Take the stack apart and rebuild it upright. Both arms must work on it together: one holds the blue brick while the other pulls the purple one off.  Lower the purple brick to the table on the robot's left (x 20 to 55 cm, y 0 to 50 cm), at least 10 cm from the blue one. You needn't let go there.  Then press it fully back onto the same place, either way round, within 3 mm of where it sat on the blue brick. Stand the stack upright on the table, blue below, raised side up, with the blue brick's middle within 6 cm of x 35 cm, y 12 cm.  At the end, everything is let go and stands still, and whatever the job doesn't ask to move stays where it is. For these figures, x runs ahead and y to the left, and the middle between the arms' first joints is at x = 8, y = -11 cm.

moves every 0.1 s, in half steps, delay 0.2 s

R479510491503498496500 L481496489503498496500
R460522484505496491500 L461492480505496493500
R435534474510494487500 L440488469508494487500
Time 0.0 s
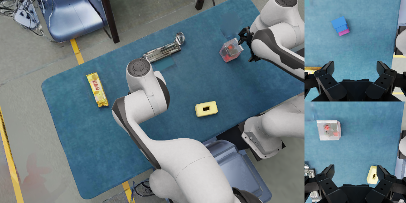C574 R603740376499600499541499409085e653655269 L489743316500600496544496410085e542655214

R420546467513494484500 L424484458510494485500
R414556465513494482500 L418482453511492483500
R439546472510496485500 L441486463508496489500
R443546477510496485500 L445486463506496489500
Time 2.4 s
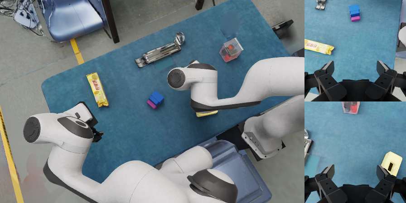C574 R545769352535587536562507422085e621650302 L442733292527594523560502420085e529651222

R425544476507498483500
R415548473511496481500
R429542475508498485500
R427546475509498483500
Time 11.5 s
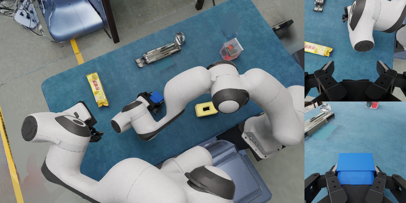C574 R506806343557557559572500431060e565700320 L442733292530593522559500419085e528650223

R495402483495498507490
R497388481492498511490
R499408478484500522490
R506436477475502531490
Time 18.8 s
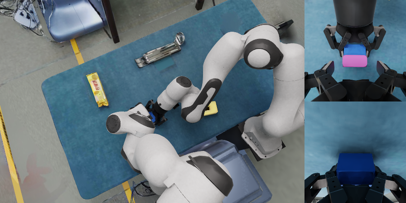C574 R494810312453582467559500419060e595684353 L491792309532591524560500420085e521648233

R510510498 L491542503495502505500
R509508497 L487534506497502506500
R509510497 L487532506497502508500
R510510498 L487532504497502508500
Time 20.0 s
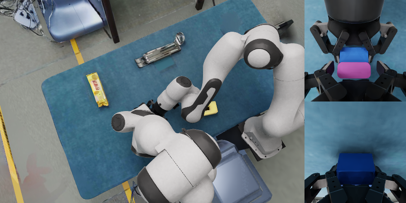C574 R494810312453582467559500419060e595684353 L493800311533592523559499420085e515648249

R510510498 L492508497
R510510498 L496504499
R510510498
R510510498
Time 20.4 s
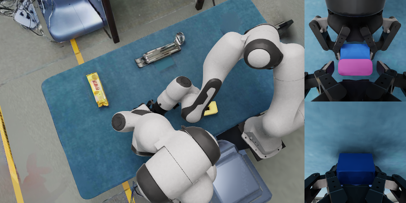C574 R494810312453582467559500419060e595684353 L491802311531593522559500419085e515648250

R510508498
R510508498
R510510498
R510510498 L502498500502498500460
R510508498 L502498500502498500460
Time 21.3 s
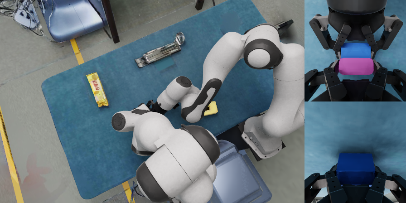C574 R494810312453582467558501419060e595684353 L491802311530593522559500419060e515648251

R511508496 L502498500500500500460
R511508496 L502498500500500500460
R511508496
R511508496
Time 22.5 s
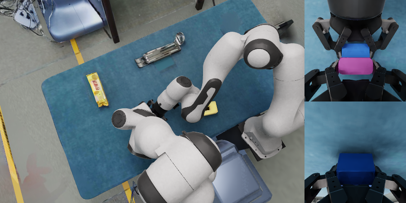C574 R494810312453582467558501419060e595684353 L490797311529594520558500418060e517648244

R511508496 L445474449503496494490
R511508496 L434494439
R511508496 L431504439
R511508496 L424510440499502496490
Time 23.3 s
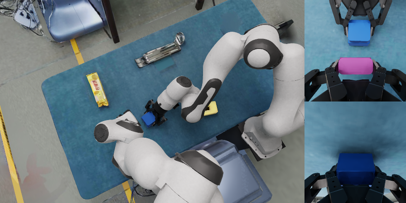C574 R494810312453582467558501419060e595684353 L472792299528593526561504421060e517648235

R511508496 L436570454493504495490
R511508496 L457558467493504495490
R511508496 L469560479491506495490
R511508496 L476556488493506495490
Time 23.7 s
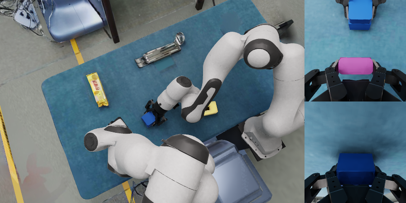C574 R494810312453582467558501419060e595684353 L463798293528593525561504421060e512649245

R511508496 L481554493495504495490
R511508496 L483550491497504495490
R511508496 L487540494497504495490
R511508496 L490534497497504495490
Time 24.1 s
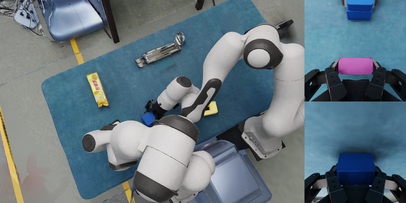C574 R494810312453582467558501419060e595684353 L461804291528593524560502420060e508650257

R511508496 L492530501
R511508496 L493530503
R511508496 L495530503
R511508496 L496532501
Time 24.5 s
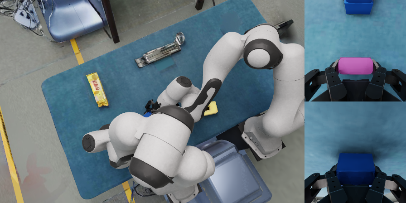C574 R494810312453582467558501419060e595684353 L460808291528593522560501420060e505652264

R511508496 L496530499
R511508496 L494524499
R511508496 L494518499
R511508496 L494514501
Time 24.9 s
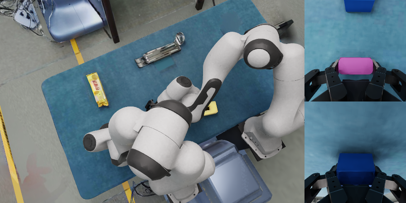C574 R494810312453582467558501419060e595684353 L461811291528593521559500419060e504653267

R511508496 L494512501
R511508496 L496512501
R511508496 L494512499
R511508496 L496512499
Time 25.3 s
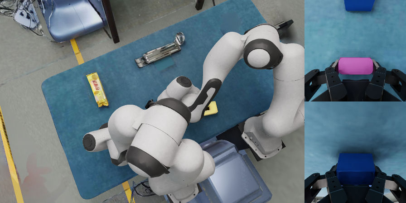C574 R494810312453582467558501419060e595684353 L461811291530593522559500419060e504654269

R511508496 L496510497
R511508496 L496510497
R511508496 L496510497
R511508496 L496510497
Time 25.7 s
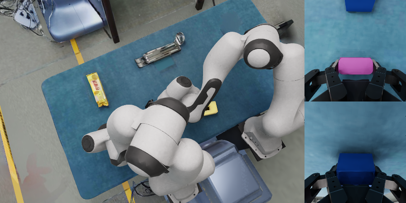C574 R494810312453582467558501419060e595684353 L460811291530593523559500420060e504654267

R511508496 L496510497
R511508496 L496510497
R511508496 L498490500
R511508496 L502468502
R511508496 L511428508
R511508496 L520390515
R511508496 L555378539506496501490
R511508496 L592382559512494500490
R511508496 L615414566514494500490
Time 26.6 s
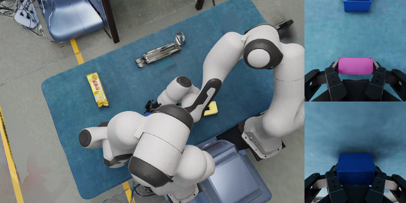C574 R494810312453582467558501419060e595684353 L459802291530594516557495418060e508651257

R511508496 L622446561510494500490
R511508496 L613470552506496501490
R511508496 L598488545
R511508496 L583496539
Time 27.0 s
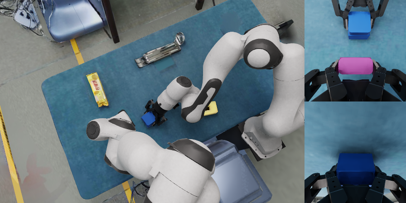C574 R494810312453582467558501419060e595684353 L474792301531593521558498419060e516648239

R511508496 L571498537
R511508496 L562498534504496503490
R511508496 L550496528504494503490
R511508496 L539502522504494503490
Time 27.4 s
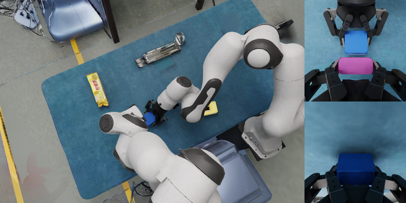C574 R494810312453582467558501419060e595684353 L484792306531593520557498418060e518648235

R511508496 L532508517504494503490
R511508496 L526512512504496503490
R511508496 L525516510
R511508496 L521518507
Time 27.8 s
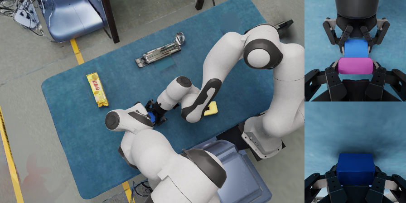C574 R494810312453582467558501419060e595684353 L488792309530593521558499419060e518648235

R511508496 L517522505
R511508496 L512520502e496498526
R511508496 L508516499e499498520
R511508496 L505512497
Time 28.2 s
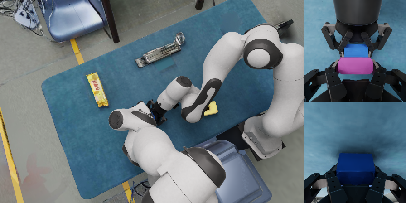C574 R494810312453582467558501419060e595684353 L490794311530593522559500419060e517648237

R511508496 L501508496
R511508496 L500506498
R511508496 L498504498
R511508496 L500504498
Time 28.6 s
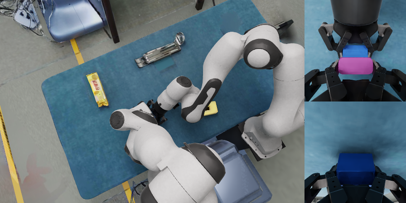C574 R494810312453582467558501419060e595684353 L491795311530593522559500419060e517648239

R511508496 L503504496
R511508496 L505502497
R511508496 L504500499
R511508496
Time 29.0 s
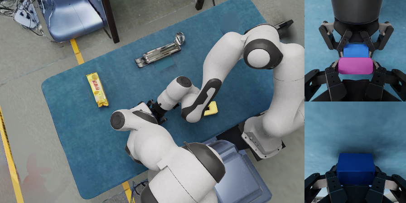C574 R494810312453582467558501419060e595684353 L490796310529593522559500419060e517648239

R511508496
R511508496
R511508496
R511508496 L502502502
R511508496 L500506502
R511508496 L500510502
R511508496 L500514500
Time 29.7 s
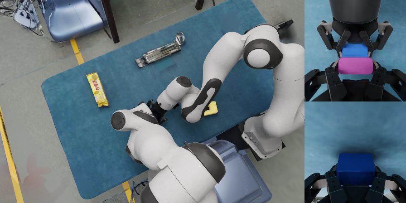C574 R494810312453582467558501419060e595684353 L491796310529593522559501419060e517648240

R511508496 L498518498
R511508496 L495520495
R511508496 L494522497
R511508496 L492522497
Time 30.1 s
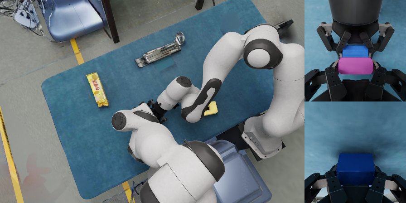C574 R494810312453582467558501419060e595684353 L492797311529593523559501419060e517648242

R511508496 L492524499
R511508496 L490524500
R511508496 L492522499
R511508496 L494524499
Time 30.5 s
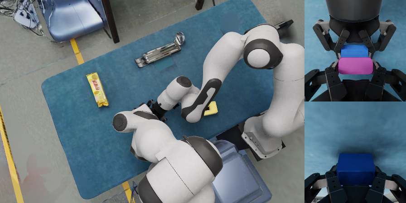C574 R494810312453582467558501419060e595684353 L491799311529593524560502420060e516648245

R511508496 L494526497
R511508496 L496522497
R511508496 L496518497
R511508496 L496514497
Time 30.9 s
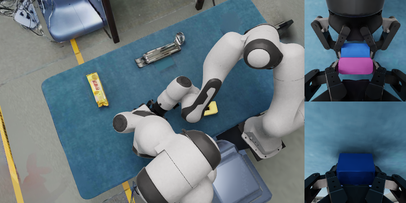C574 R494810312453582467558501419060e595684353 L491801311528593524559503419060e515648248

R511508496 L496512497
R511508496 L496510497
R511508496 L496510497
R511508496 L496510497
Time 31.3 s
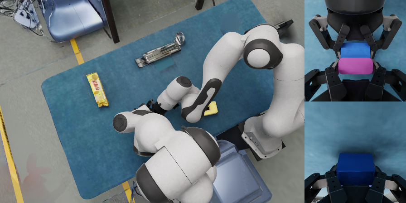C574 R494810312453582467558501419060e595684353 L491802311528593523559502419060e515648250

R511508496 L496510497
R511508496 L496510497
R511508496 L496510497
R511508496 L496510497
R511508496 L496510497
R511508496 L496510497
R511508496 L496510497
R511508496498498500525 L496510497496500497526
R511508496498498500525 L496510497496500497526
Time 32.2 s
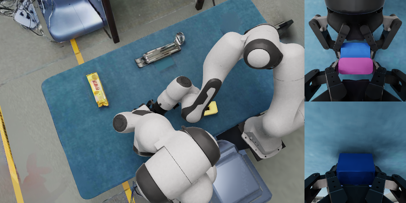C574 R494810312453582467558501419060e595684353 L491802311528593523559502419060e515648250

R511508496498498500525 L496510497496500497526
R509504495498500500519 L496508499496500497519
R503492496500500502510 L495502505498500498510
R498484500 L497496508
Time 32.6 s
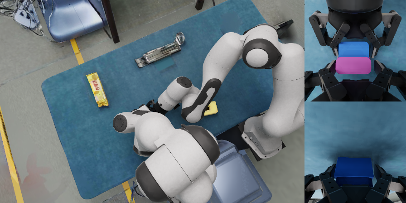C574 R495813312454582466559499419083e595686354 L491803309528593522559501419084e515648252

R498484502 L499494508
R500486502 L501494504
R500488502 L504496501
R502488500 L504498499
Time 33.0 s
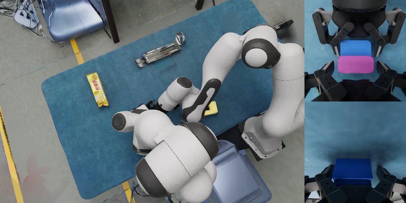C574 R495813312453581466559500419085e595686354 L490803310529593521559500419085e515648254

R504490503
R506494501
R506498501
R513484508 L497478495
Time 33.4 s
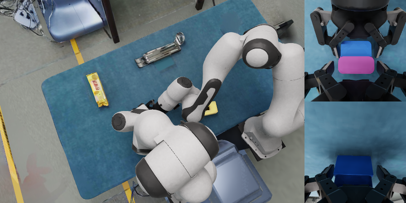C574 R495811312453581466559501420085e595685354 L490803310529593521559500419085e514648253

R520470513 L489460490
R529452521 L484438485
R538442528 L482422483506496499500
R546436529 L485410481508494499500
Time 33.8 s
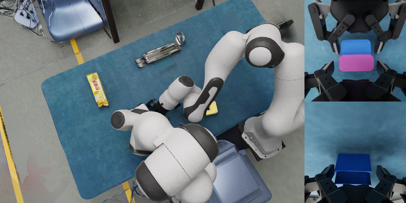C574 R496807313451580466558501419085e599683354 L488801309530594518557498418085e515648248

R550436532501498494500 L487406482508494501500
R537456522503498494500 L496430487506494501500
R524478512503498494500 L501456492504496503500
R512496502 L509480495
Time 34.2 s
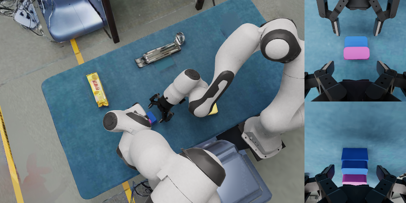C574 R502798317451580466558501418085e609677356 L484789307531593521558499419085e519648233

R503502494 L511494496
R499502496 L509500495
R496502497 L507500495
R496500501 L503498496
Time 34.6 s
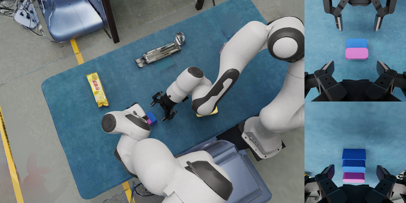C574 R504797318452581466558501419085e612675356 L485787307530593522559500419085e523649228

R493500503 L501498496
R493498505
R491498505
R493498503
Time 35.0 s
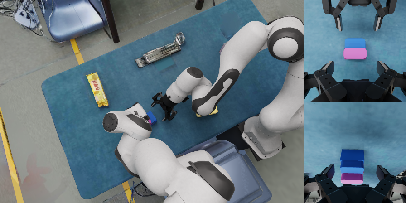C574 R504797317453582466559500419085e612675355 L485787306530593521559500419085e523649227

R496500499
hold
hold
hold
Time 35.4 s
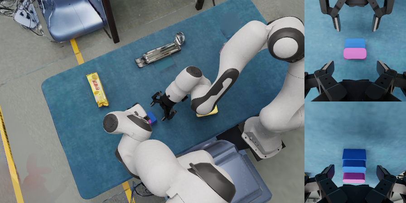C574 R503797318453582467559500419085e612675355 L486787306529593522559500419085e524649227

hold
hold
hold
hold
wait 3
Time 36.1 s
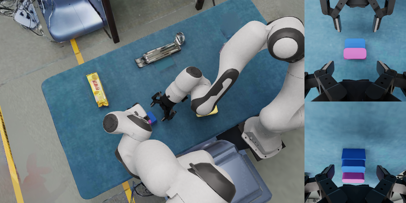C574 R503797317453582466559500419085e612675355 L486787306529593522559500419085e524649227

hold
hold
hold
